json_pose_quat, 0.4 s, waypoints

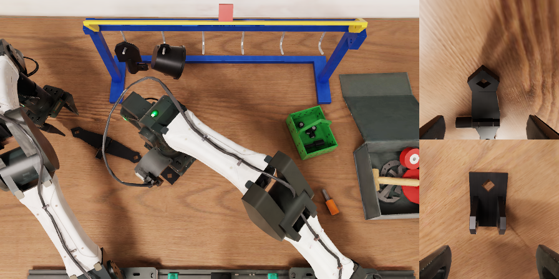R 289 116 83, 1 1 -100, 63 78 1, 67. L 391 400 59, -14 -32 -94, 91 -41 0, 61. Camera 42 35 898, 34 -1 -94, 0 -100 0
{"right": {"position": [0.289, 0.116, 0.083], "rotation": [0.005, 0.334, 0.943, 0.006], "gripper": 0.067}, "left": {"position": [0.391, 0.400, 0.059], "rotation": [0.097, 0.827, 0.535, -0.145], "gripper": 0.061}}

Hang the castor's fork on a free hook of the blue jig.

{"right": {"position": [0.285, 0.117, 0.069], "rotation": [0.001, 0.337, 0.941, 0.009], "gripper": 0.066}, "left": {"position": [0.389, 0.399, 0.057], "rotation": [0.097, 0.823, 0.538, -0.156], "gripper": 0.062}}
